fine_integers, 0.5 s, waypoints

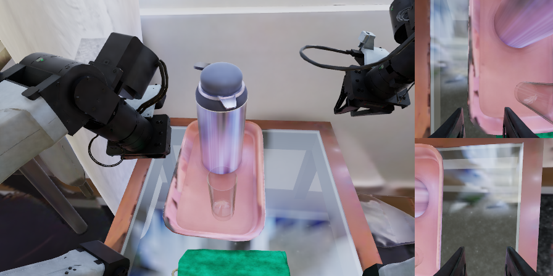R 326 -215 229, 37 21 -90, 4 -98 -21, 33. L 213 158 210, 46 -10 -88, 0 -99 12, 33. Camera -100 8 558, 70 11 -70, 11 -99 -6
32586,-21456,22898,-28718,-11,-5647,3305,21252,15784,21005,29415,442,7191,3298

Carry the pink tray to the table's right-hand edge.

38861,-13418,12901,-26215,1167,-4577,3195,27468,15321,10756,25770,1659,8007,3235
